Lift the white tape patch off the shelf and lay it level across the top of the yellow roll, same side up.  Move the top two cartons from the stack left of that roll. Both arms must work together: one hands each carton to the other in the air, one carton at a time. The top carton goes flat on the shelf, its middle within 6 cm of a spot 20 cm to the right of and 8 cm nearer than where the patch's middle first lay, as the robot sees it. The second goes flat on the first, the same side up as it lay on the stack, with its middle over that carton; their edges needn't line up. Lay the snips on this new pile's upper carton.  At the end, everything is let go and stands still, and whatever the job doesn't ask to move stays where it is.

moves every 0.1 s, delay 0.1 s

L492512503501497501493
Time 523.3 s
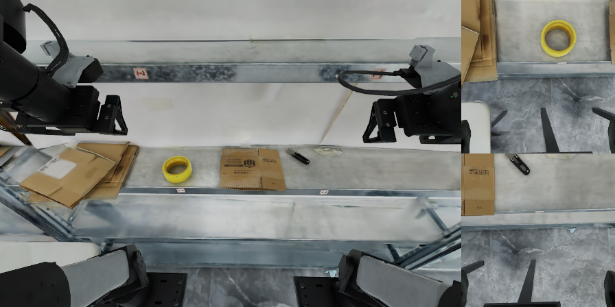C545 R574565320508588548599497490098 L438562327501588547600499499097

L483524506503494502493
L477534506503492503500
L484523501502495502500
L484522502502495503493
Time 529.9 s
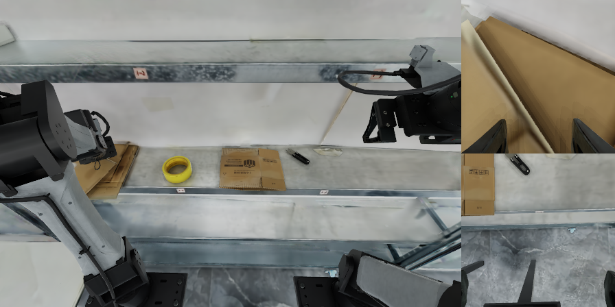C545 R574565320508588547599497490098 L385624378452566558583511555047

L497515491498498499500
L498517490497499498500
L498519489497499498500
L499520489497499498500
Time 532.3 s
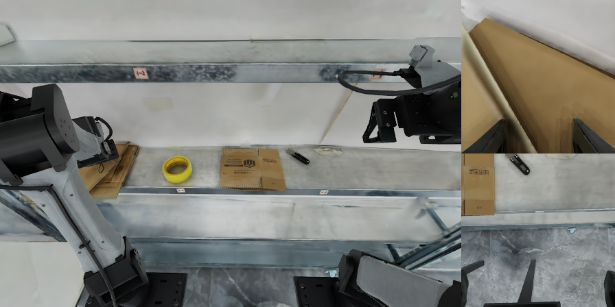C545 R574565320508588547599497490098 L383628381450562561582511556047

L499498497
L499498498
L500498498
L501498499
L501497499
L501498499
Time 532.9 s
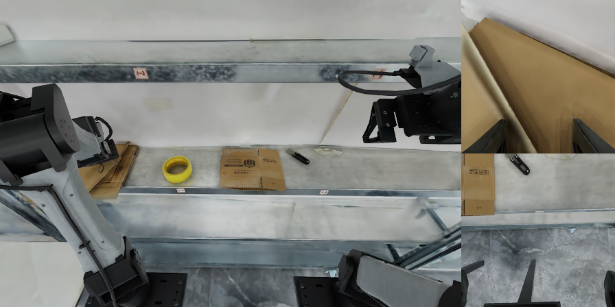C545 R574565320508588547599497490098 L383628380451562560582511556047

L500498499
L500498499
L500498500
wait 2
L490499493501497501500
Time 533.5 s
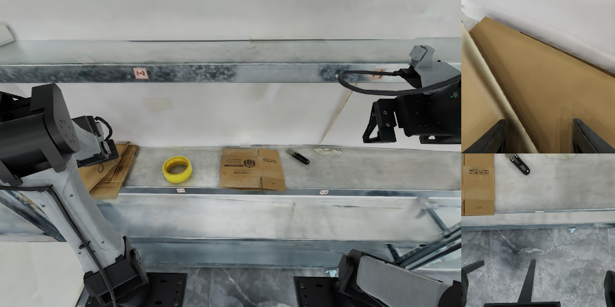C545 R574565320508588547599497490098 L383628380451562560582511556047

L480499486501494501500
L472500479501492500500
L468501475500491500500
L470501475500491500500
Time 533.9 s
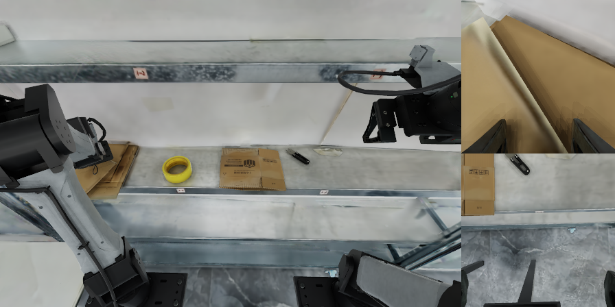C545 R574565320508588547599497490098 L376628376446562557578511561047

L472502476500491500500
L472503474500491500500
L471503473500491500500
L480504480500494500500
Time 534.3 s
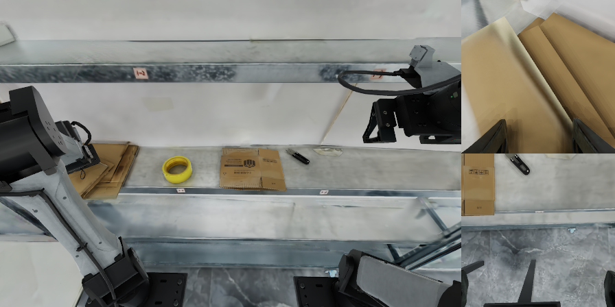C545 R574565320508588547599497490098 L366627368441561552571511569047

L490504488499497500500
L500496493
L505486494
L506477494
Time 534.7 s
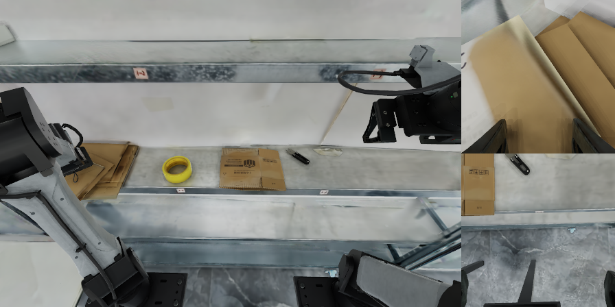C545 R574565320508588547599497490098 L365626366440563550570511570047

L507473495
L508475497
L507475497
L499479495506498497500
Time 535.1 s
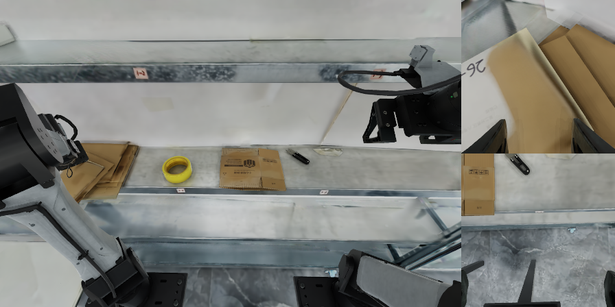C545 R574565320508588547599497490098 L367617363440563550570511570047

L491481494513497493500
L483487490518497489500
L477492485520496485500
L476495485522498484500
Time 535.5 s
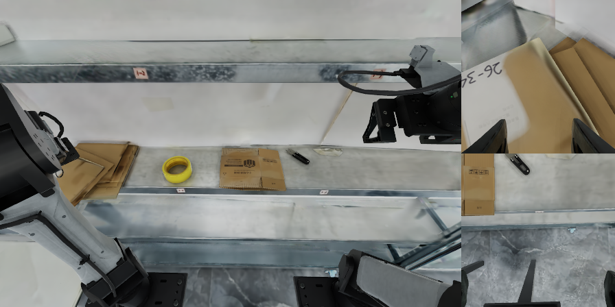C545 R574565320508588547599497490098 L362612358442561553566496575047

L476495487524499484500
L475497486525500484500
L475502486525501483500
L475507485524502482495
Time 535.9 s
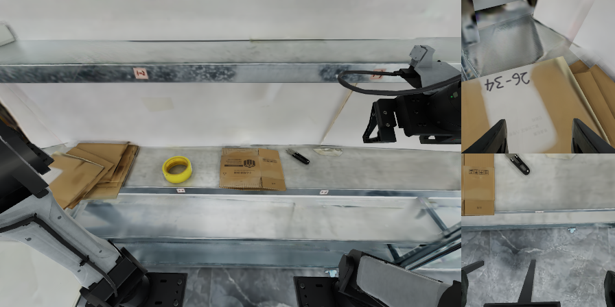C545 R574565320508588547599497490098 L350609348446553565557466575045

L475510485523502481495
L474508484524502482500
L473506483525502482500
L474508482525502482500
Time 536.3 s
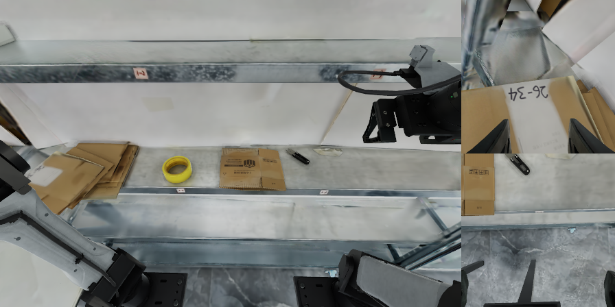C545 R574565320508588547599497490098 L341610341451546574548444567042

L474509481524502481500
L475511481524503481500
L475512480525502481500
L477517481524502481500
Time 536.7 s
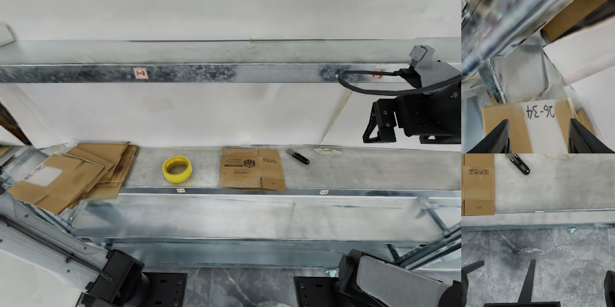C545 R574565320508588547599497490098 L329611331454533583535421551042

L479523483524503479500
L481528486523503478495
L483531488523503478495
L491526493517503482500
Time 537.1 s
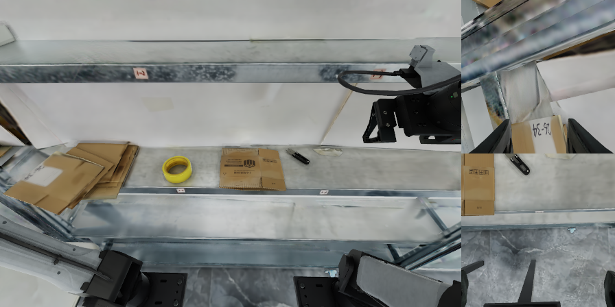C545 R574565320508588547599497490098 L321615326457521588523409534038

L494528497515504481500
L494526499514504484500
L492528498513503485500
L496528496510502486500
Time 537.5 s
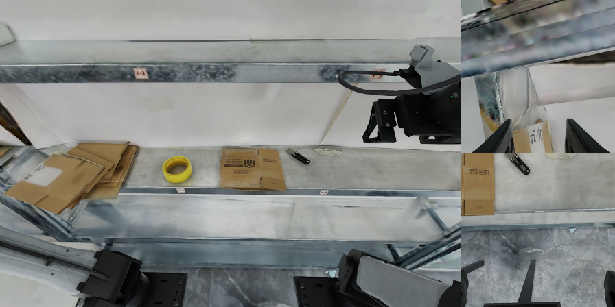C545 R574565320508588547599497490098 L318620326461514591512403520038

L498526498508502487500
L498522500508502489500
L498522501507502490500
L499526501506502490500
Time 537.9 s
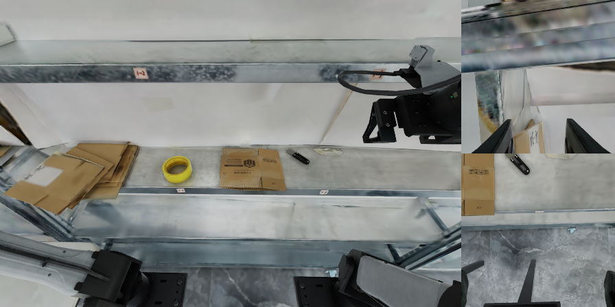C545 R574565320508588547599497490098 L317623326462510592503401512038

L500526501506502490500
L500525502506502491500
L501524502505502491500
L501522502504502493500
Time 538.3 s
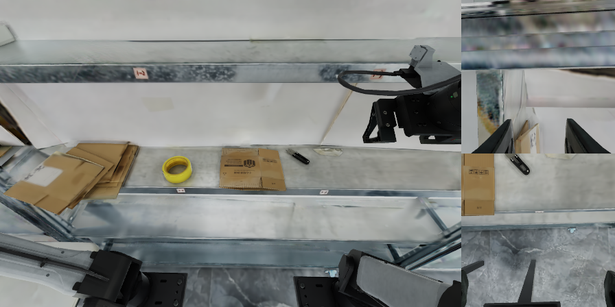C545 R574565320508588547599497490098 L316626326462507592496400506038

L502519502502502495500
L502517502501502497500
L503516502500502498500
L503516501500502498500
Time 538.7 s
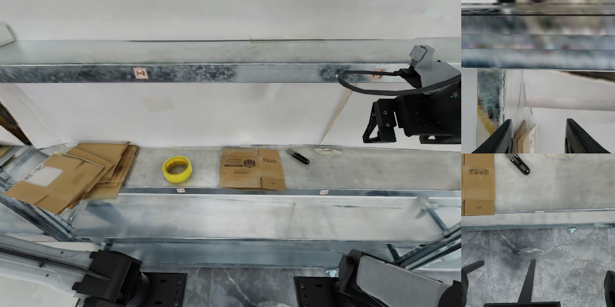C545 R574565320508588547599497490098 L316627326462507592494400505038

L503516502500502498500
L503515501
L502509501
L501503501
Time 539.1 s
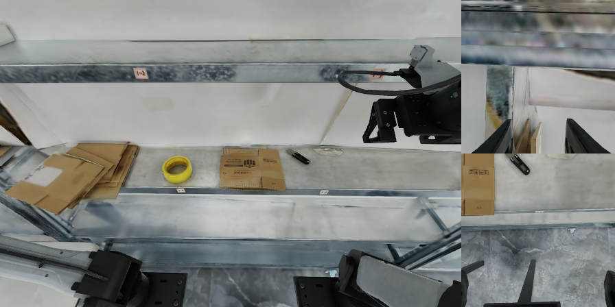C545 R574565320508588547599497490098 L317631326463508593491400505038

hold
hold
hold
hold
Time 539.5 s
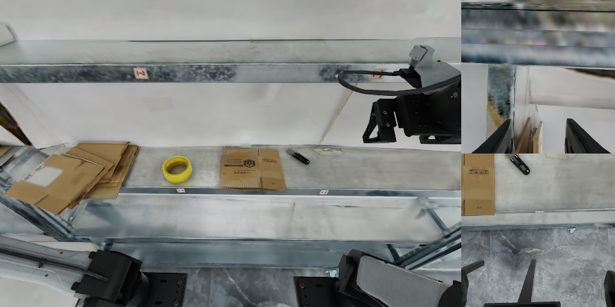C545 R574565320508588547599497490098 L317631326464507593492400505036

L505502505500501500492
L511503510500501500492
L515505519500503499500
L519507527500505497500
L518506530500505497500
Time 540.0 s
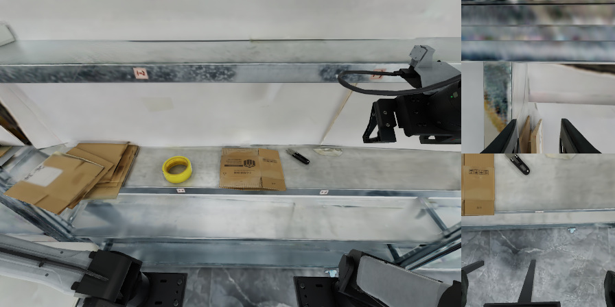C545 R574565320508588547599497490098 L319630330467506594495400505031

L513506519500503497500
L511506514499502497500
L510507511499501497500
L511506512499502497500
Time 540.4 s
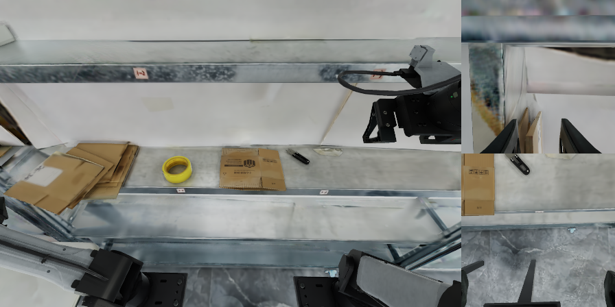C545 R574565320508588547599497490098 L322630337471506596495400505031

L511506513499502497500
L509506511499501497500
L509506510499501497500
L509506509499501497500
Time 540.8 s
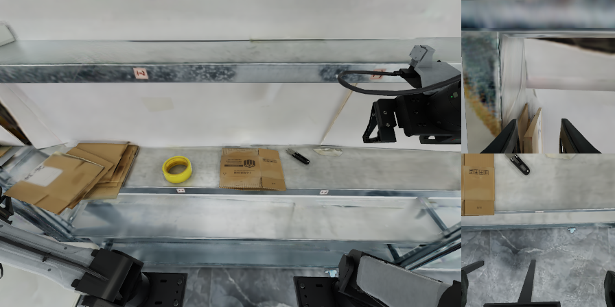C545 R574565320508588547599497490098 L324630340474506596495400505031

L509506509499501497500
L508506507
L506506505
L505506503
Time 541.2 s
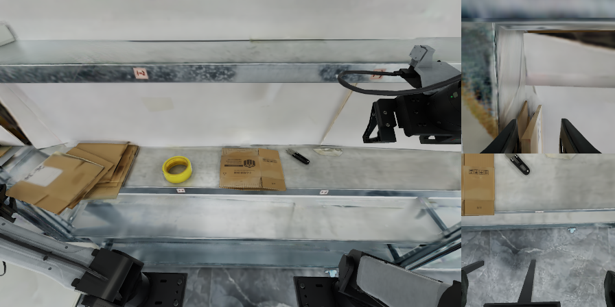C545 R574565320508588547599497490098 L325630342475506597495400505031

L505506501
L505506501
L505506501
L503504502
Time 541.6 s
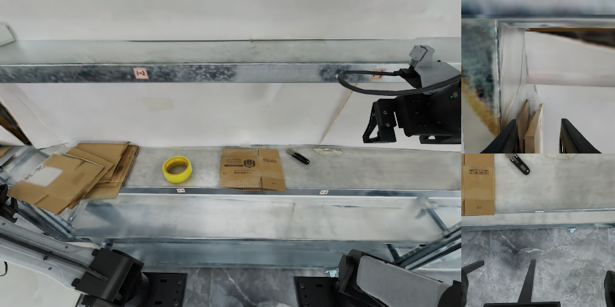C545 R574565320508588547599497490098 L326631342476507597494400505031

hold
hold
L499498499
L498497499
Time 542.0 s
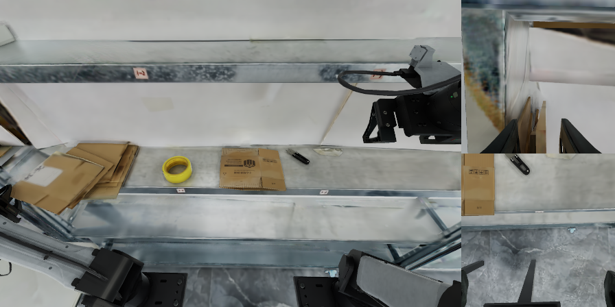C545 R574565320508588547599497490098 L327632342476507597492400506031

L498497499
L499496500
L499496500
L499496500
L499496500
L499496500
L499496500
L499496500
L499497500
L499497500
L499497500
L499497500
L499497500
L499497500
L499497500
L500497500500500501469
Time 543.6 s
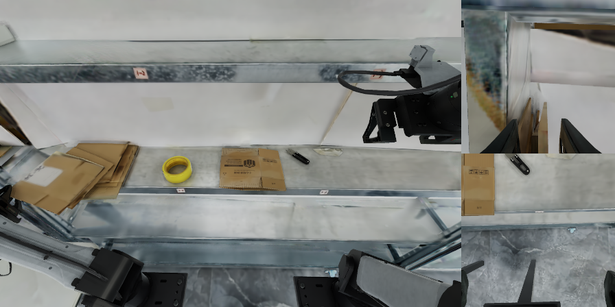C545 R574565320508588547599497490098 L327632342475508597492400506031

L500498500500500501469
L500499500500500500491
L500502499500500500494
L500502500500500500494
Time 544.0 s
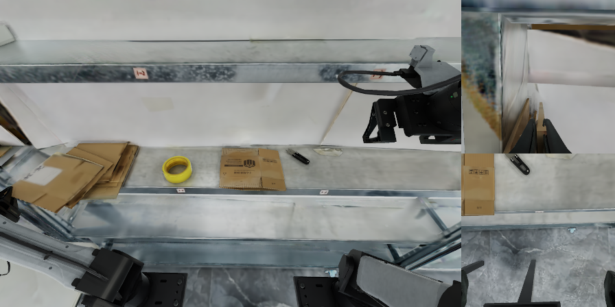C545 R574565320508588547599497490098 L326631342475507597493400506006

L500502500500500500494
L500502500
hold
L500502500
hold
hold
L500502500
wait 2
L500502499
hold
L500502500
L500502500
L500502500
L501502500
hold
L500502500
L500502500
L500502500
L500502500
L501502500
L501502500
L500502500
L500502500
hold
L500502500
R498501501505495497500 L501494497
R497503503510490494500 L501486494502500500494
R494504502514485491494 L501478492
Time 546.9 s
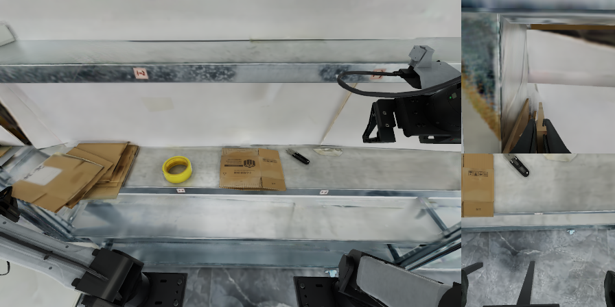C545 R574565321509585551600494493098 L326631342475507597493400505006

R491503501515482490494 L502471490503500500494
R490503501514483491494 L514463490503501500494
R491504501511484492500 L525455492504502501494
R491504502510485493500 L533451495504503501494
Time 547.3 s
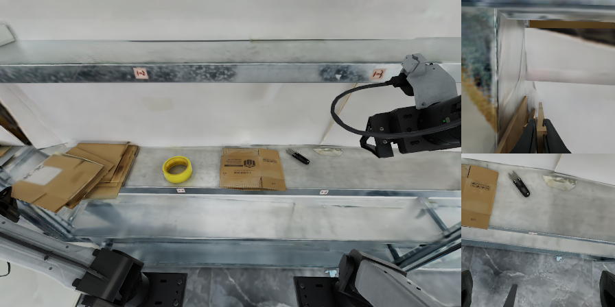C545 R572567321508574567598482507090 L331626340475506597494400504006

R493502502507489495500 L525461497503502500494
R492502502507489495500 L528466499502503500494
R492502502509489495500 L534467501502503500494
R492504502510488494500 L540464501502503500494
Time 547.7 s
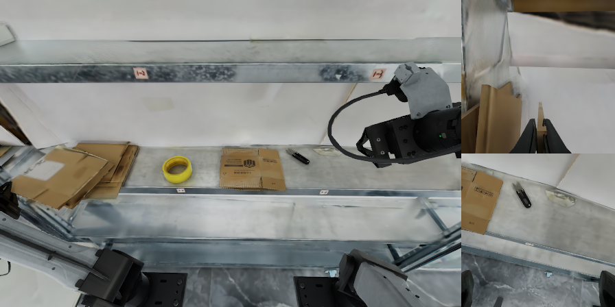C545 R571567322507568573596476514090 L339621339475505597493400504006

R492502501507490495500 L531466503503503501494
R491501502507489495494 L533467504503503501494
R492502503509489494494 L537470503502503499494
R491503503510488494500 L543469504501503499494
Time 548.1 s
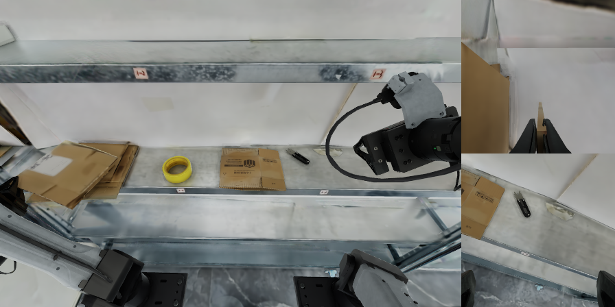C545 R569568322504560580592468520085 L351613339478505597494400503006

R491502501508490495500 L532470504502502501494
R490501502508489495500 L532473503502502500494
R490502503509489494500 L537476502
R490503503510488493500 L543473502501502499494
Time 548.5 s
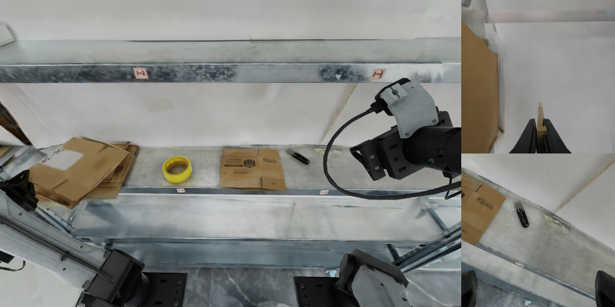C545 R568569323500554584589461525085 L361608340480504598494400503006

R491502501508490495500 L532475502
R491502501508490495493 L531477501
R490501502509489494493 L535481501501500499494
R489503502510488493500 L543479502501501499494
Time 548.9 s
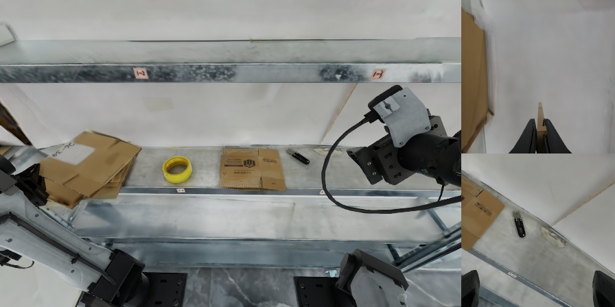C545 R566570324496547588583453529079 L372602340482504598495400503006

R490502501508490495500 L532481501
R490502501508490495500 L532483500501501499494
R489502502510489494500 L535485500
R488503502511488493500 L543483501500502499494
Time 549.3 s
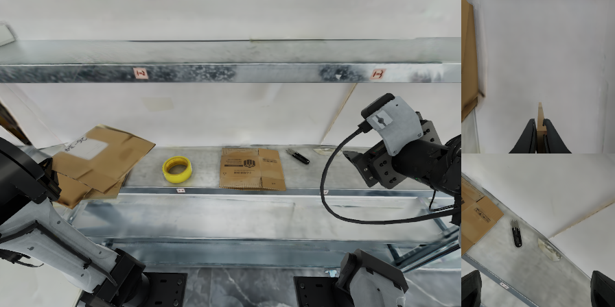C545 R564571325491539592577445531079 L383598341485505599495400504006

R490502500508490495500 L532485501
R490502500508490495494 L532487501501501500494
R489502501509489494494 L536491501501501499494
R488503501510488493500 L544491501501502499494
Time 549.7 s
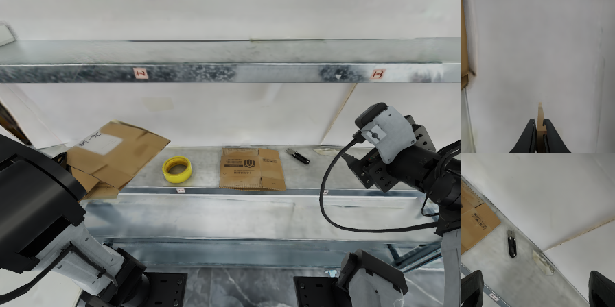C545 R562572326485532594571437532073 L395594341488505599495400505006

R490502500508490495500 L532491500
R490503499508490494500 L531493501501501499494
R489503499510489494500 L534496501500502498494
R488504499511488493500 L542496502501503499494
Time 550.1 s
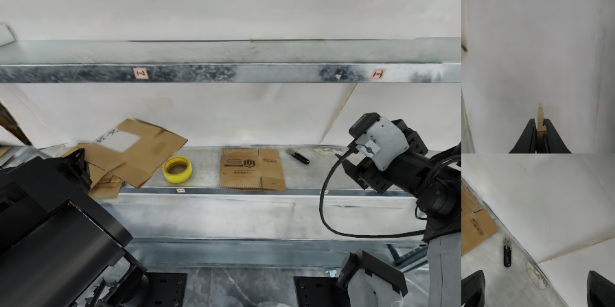C545 R560573326479525595563430532073 L407592343493506600495400505006

R489503499508490495500 L529495500
R489502498508490494494 L528498500501501499494
R489502498509490493494 L532500501500501497494
R489504498510488493500 L541498501501503498494
